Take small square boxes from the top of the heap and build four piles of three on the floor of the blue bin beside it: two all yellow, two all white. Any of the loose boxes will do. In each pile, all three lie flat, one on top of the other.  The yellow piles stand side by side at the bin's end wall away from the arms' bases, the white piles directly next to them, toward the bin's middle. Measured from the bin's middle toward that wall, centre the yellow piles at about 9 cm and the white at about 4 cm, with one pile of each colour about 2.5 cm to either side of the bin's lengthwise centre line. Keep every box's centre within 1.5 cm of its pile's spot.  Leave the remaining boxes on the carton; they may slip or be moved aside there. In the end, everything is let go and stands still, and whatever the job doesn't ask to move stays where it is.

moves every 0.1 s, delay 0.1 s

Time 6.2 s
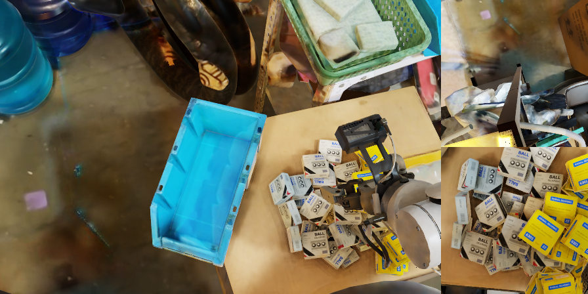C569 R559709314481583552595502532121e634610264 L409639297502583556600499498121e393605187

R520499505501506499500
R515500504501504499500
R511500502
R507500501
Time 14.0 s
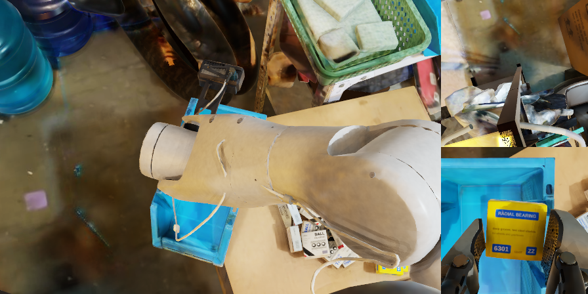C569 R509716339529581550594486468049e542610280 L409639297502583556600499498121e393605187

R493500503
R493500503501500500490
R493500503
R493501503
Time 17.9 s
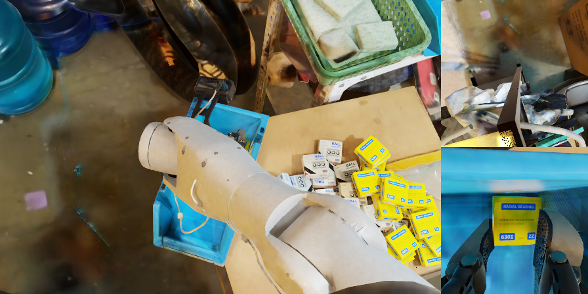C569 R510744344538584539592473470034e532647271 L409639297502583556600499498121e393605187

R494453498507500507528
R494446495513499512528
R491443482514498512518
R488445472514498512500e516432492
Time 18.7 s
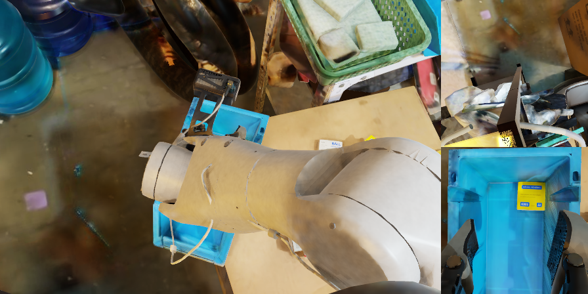C569 R503714336519579558595501468061e536603272 L409639297502583556600499498121e393605187

hold
R515501496499500500500
R529501492498499500500
R525500495e526492515
R525501495499500500500e532495520
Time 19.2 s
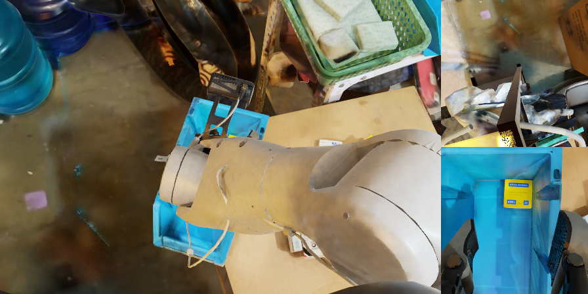C569 R510714335519579558595500469061e539600273 L409639297502583556600499498121e393605187

R530505491497500502500
R536506489496499501500
R536503491497499501500
R537504491497499501500e531491510
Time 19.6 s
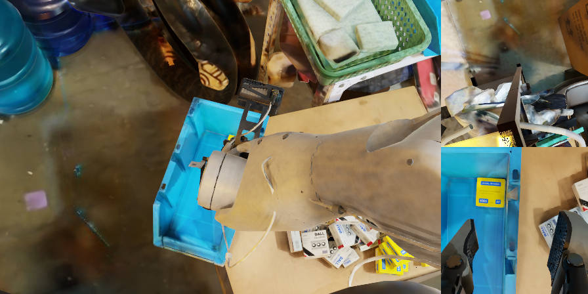C569 R522716331516582556596501471061e550597278 L409639297502583556600499498121e393605187

R537504491497499501500e532493509
R537505491496500501500
R537504491496499501500
R536504491497499501500
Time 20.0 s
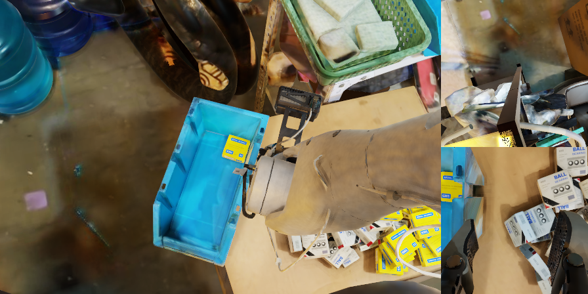C569 R536717327514584552596501473061e561593281 L409639297502583556600499498121e393605187

R537504491497500501500
R537505491497499501500
R537505491497499501500
R537505490496500501500
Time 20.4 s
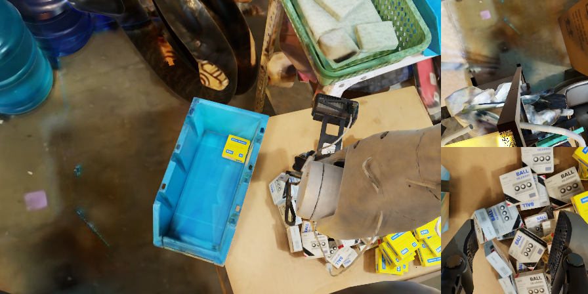C569 R550719324511586549597501475061e571590281 L409639297502583556600499498121e393605187

R537504490497500501500
R536504491497499500500
R536504490497499500500
R536503491498500501500e525497498
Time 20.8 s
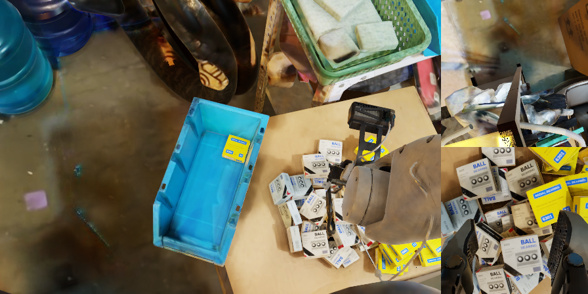C569 R564721320509589545597501477061e579589281 L409639297502583556600499498121e393605187

R534504491497500501500e524498497
R522503494
R518501496
R517501495
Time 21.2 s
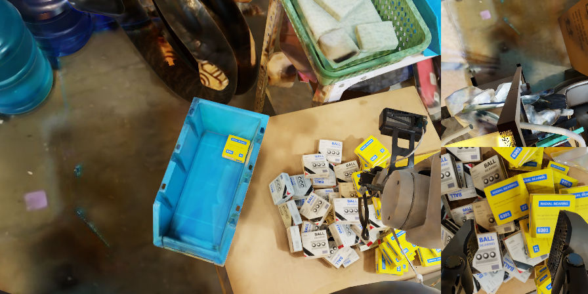C569 R575722317508590543597502477061e586588280 L409639297502583556600499498121e393605187

R518501495
R514501496
R511501497
R509501498
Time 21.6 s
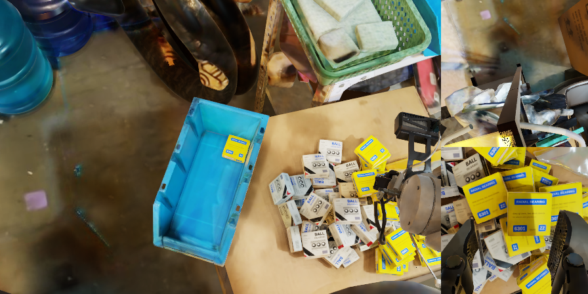C569 R581722315508590543597502477061e589587279 L409639297502583556600499498121e393605187

R508500499499500500500
R508500499
R507500499
R507500498
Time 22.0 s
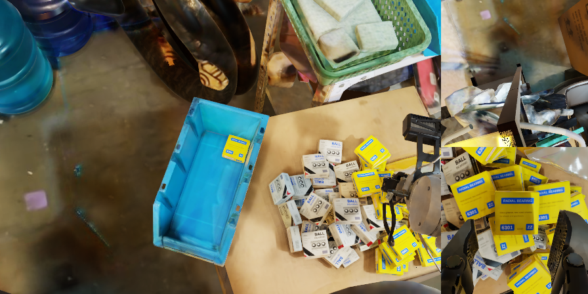C569 R585723315508590542597502477061e590587278 L409639297502583556600499498121e393605187

R504500499
R502500500
hold
hold
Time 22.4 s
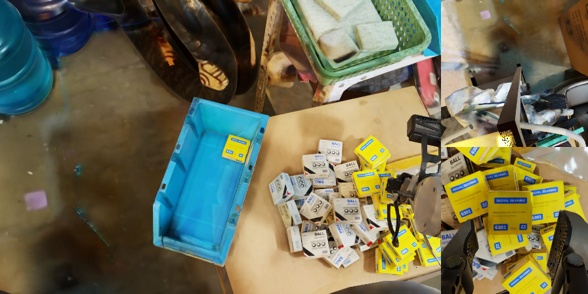C569 R586723314508590542597502477061e591588279 L409639297502583556600499498121e393605187

hold
R498514502
R496527504
R497526501
R499517499
R499511500
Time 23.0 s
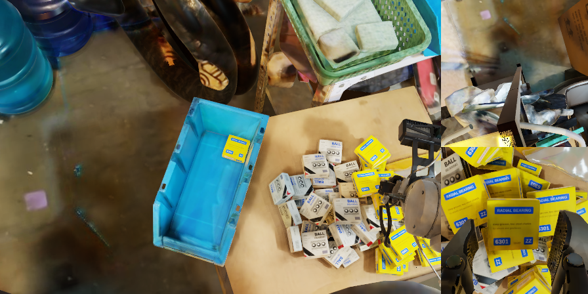C569 R585730316508590542597502478061e590594283 L409639297502583556600499498121e393605187

R499510501
R500508501
R500507500
R500504500501500500460
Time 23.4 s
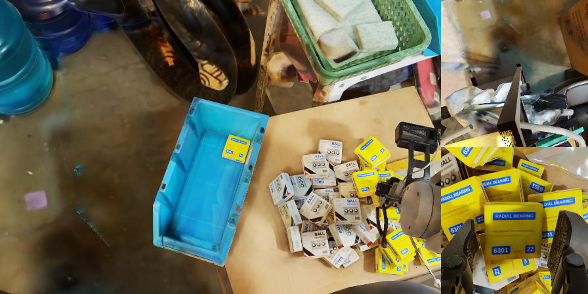C569 R585734316508590542597502478061e590597285 L409639297502583556600499498121e393605187

R500502500501500500460
R500501499500500500460
R500501499500500500460
R500501499500500500460
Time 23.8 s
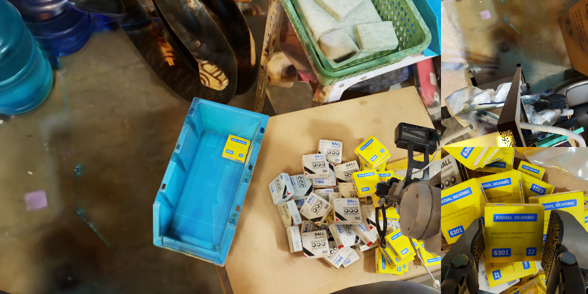C569 R585734316508590543597502478050e590598285 L409639297502583556600499498121e393605187

R500493498
R500485498
R491466503
R481451507
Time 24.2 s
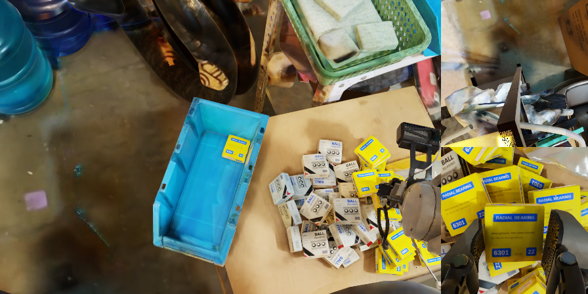C569 R584730315508590542597501477050e590594283 L409639297502583556600499498121e393605187

R484465509
R493486506
hold
hold
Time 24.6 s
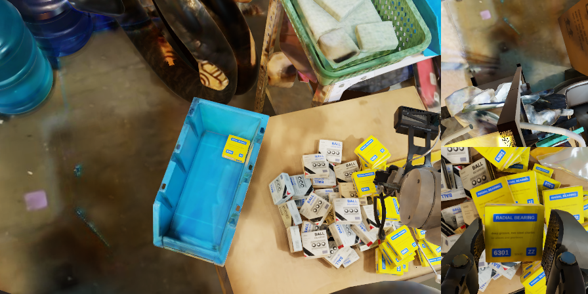C569 R580720317508590543597502478050e589585277 L409639297502583556600499498121e393605187

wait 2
R491499504
R482498507500500501490
R471496511501500503490
R467496513
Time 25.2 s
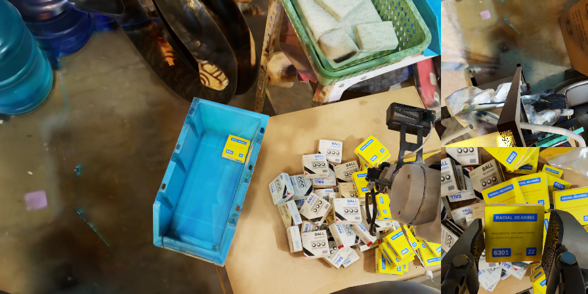C569 R575719319508590543597503477050e587585278 L409639297502583556600499498121e393605187

R465495513501500502490
R464495513502501503490
R464496513502501503490
R464496514502500503490
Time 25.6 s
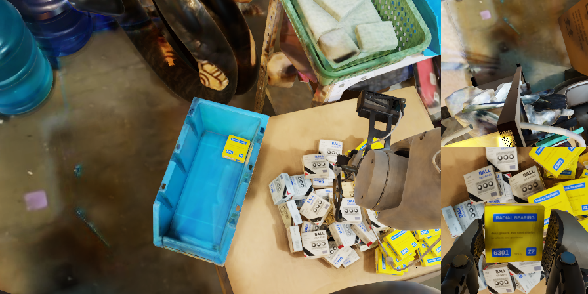C569 R564717323506590544597506475050e583586278 L409639297502583556600499498121e393605187

R464496514501500503490
R465496513501501503490
R465497513502501504490
R465498513502501504490
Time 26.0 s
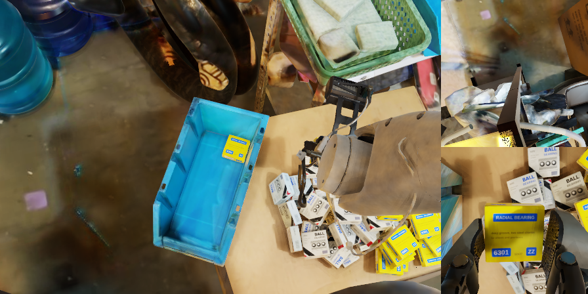C569 R548715329502589545596511474050e577588280 L409639297502583556600499498121e393605187

R465498513502501503490
R464498513502501503490
R464500513502501503490e488513507
R464501513502501503490e488515507
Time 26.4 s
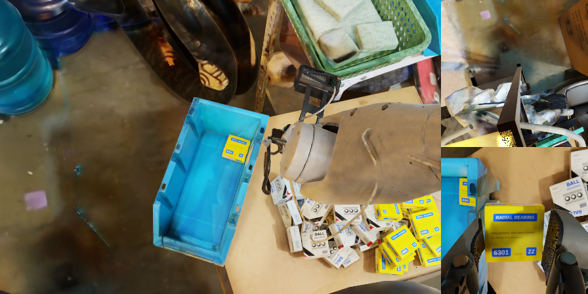C569 R534714334499588548595516472050e572591282 L409639297502583556600499498121e393605187

R465502512501502504490
R465504512501501503490
R465507512501501503490
R465508511501501503490
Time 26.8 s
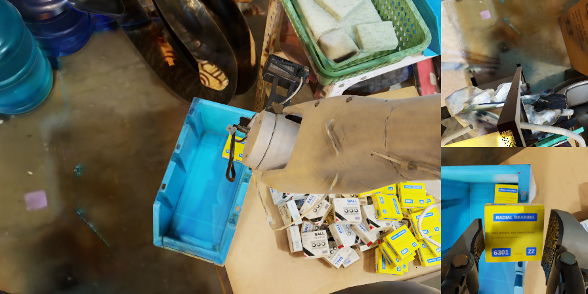C569 R520715339496587549593521470050e566597284 L409639297502583556600499498121e393605187

R467513510501501503490
R468518510501501503490
R470521509501501503490
R477528506
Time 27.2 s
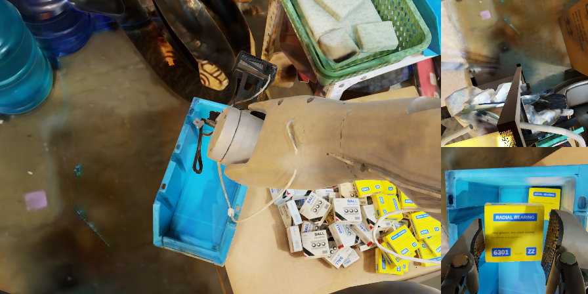C569 R507720344494586551592525469050e558607286 L409639297502583556600499498121e393605187

R485534504501501501490
R489537502500501501490
R493538502
R497538502
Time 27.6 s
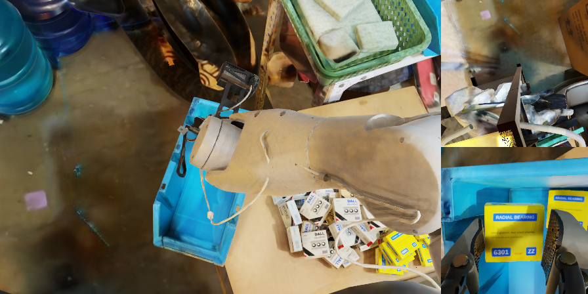C569 R501733346492585552591528468050e552619287 L409639297502583556600499498121e393605187

R500531502
R499522502
R499513502
R499509501e504511502
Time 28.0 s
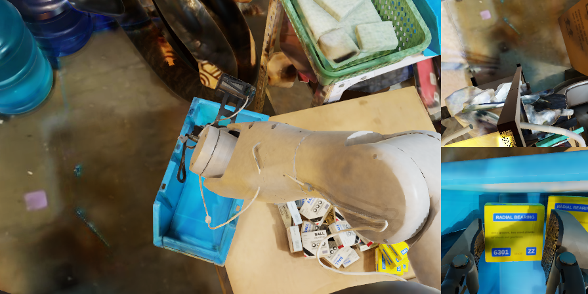C569 R500743347493585551591527468050e550629286 L409639297502583556600499498121e393605187

R500504501501500500514e505507502
R501502500500500501510
R500500500500500500508
hold
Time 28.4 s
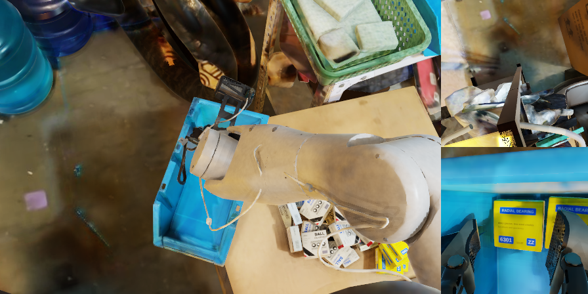C569 R500745347492585552591528468059e551631287 L409639297502583556600499498121e393605187

hold
hold
R501490500
R501480498
R502469499501500498500
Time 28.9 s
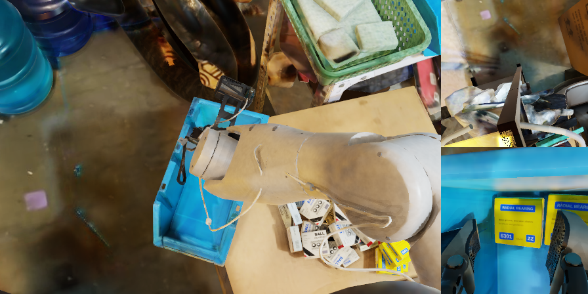C569 R500743346492585552591527468059e551629287 L409639297502583556600499498121e393605187

R502463500501500496500
R502457495503501490500
R504454490505501484500
R502455477505499482500
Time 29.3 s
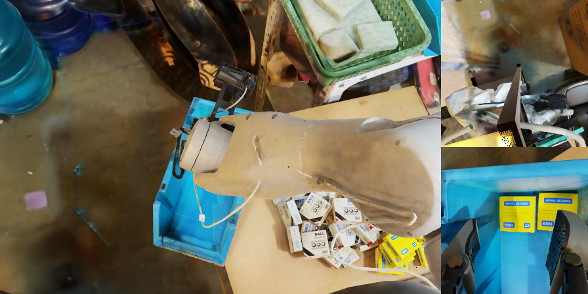C569 R503728345504584554593517466059e551618286 L409639297502583556600499498121e393605187

R504457469505500481500e485473485
R501475479503499489500e492486492
R496493493
hold
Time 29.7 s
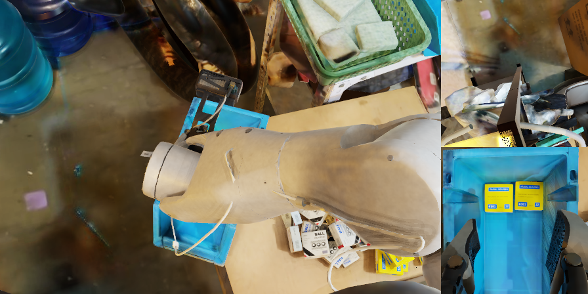C569 R504715336520579558594500467059e546609281 L409639297502583556600499498121e393605187

hold
hold
R504499504e502499501
R513499511502498499500e506496502
R526498521504496498500e512492504
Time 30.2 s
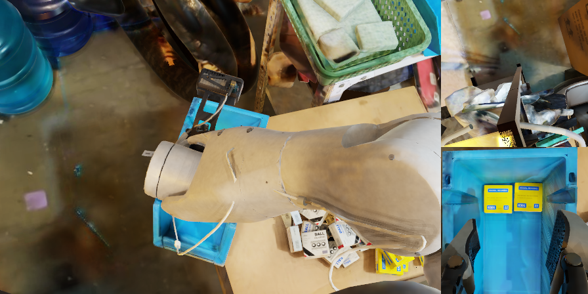C569 R505715337520579558595500467059e546609281 L409639297502583556600499498121e393605187

R540497526505494497500e519489506
R551497528505493496500e525485506
R561500524502491495500e530483506
R568503516499490495500e534482505
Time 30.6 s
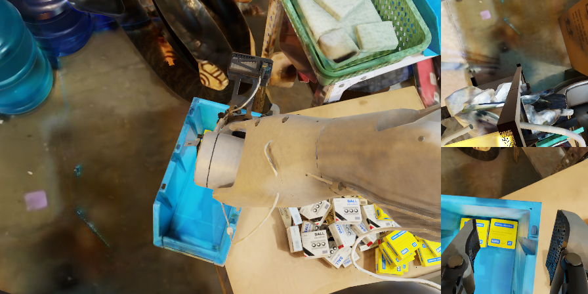C569 R521714348515574566598499479059e554604283 L409639297502583556600499498121e393605187

R572506505496490495500e537481503
R572511491492489495500e538482501
R570515477488489496500e538483499
R566517465486491497500e537484497
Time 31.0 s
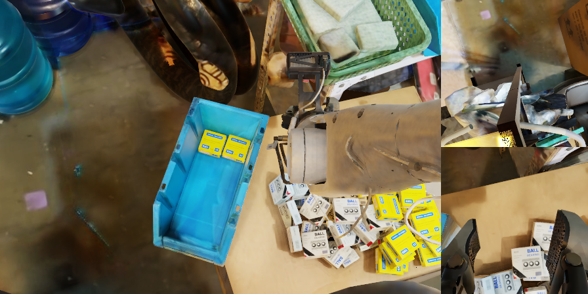C569 R547718347508578562600492498059e569597284 L409639297502583556600499498121e393605187

R557517456485492499500e534487495
R546516451485493500500e530489495
R536513453486494500500e526492495
R525509462489496501500e519494495
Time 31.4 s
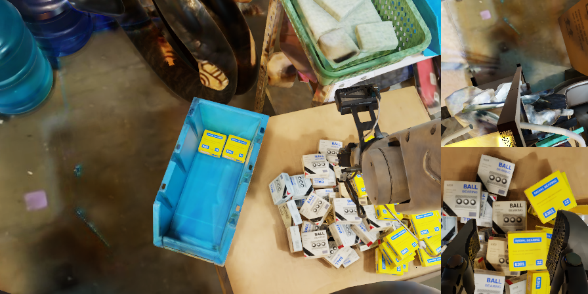C569 R568725329502589545599491514059e581592283 L409639297502583556600499498121e393605187

R514504477494498501500e512496497
R506501491e505499499
R501500498
hold
